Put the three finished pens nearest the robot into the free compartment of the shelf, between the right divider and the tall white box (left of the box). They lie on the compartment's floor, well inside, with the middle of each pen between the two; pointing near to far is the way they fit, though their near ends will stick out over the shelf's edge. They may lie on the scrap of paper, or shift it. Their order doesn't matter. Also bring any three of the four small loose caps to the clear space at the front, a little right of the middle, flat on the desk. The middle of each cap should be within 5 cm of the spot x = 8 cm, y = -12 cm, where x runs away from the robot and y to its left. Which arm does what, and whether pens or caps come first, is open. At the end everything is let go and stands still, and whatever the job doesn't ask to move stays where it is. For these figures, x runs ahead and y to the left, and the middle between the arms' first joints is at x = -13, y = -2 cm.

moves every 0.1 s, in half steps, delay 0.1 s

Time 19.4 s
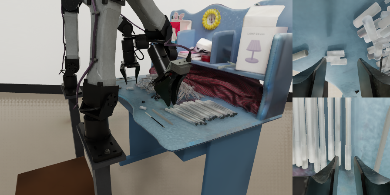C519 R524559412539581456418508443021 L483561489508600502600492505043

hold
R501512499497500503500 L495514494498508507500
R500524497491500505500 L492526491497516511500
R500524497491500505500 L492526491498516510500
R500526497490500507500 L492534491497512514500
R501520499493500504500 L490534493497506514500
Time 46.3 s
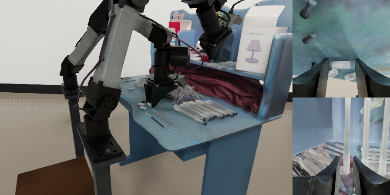C519 R568522447552574543546518413018 L506567432499600498545498411036

R446434465495500507507 L480362543500500494500
R446462465488500517509 L477370549501500499500
R448476467485500519505 L471390548503500503500
R454496471487500518500 L473420536
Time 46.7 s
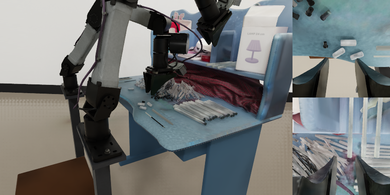C519 R564509445555571545546519413027 L505555436499600498546499411036

R463512477487500515500 L477440522
R470520482488500514500 L485446514500502494500
R476514486491500511500 L493448510499502490500
R479510489494500508500 L497448508498500489500
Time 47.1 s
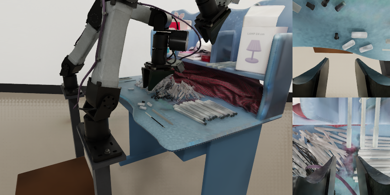C519 R562508443552574542546518413029 L503552438495600500545502411036

R482508492495500507500 L497448508498500489500
R485508495495500507500 L497454508499500490500
R489504497 L495468507499500493500
R493502498 L497486506
